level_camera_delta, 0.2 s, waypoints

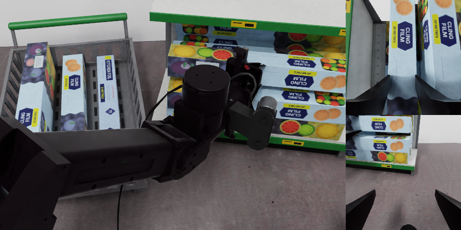R 307 506 314, -4 26 96, 100 1 4, 92. L 147 436 540, 63 8 78, -3 100 -8, 37. Camera 617, 0 70 71, 100 0 0

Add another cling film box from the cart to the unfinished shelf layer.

R500500500 L500503506477501502463
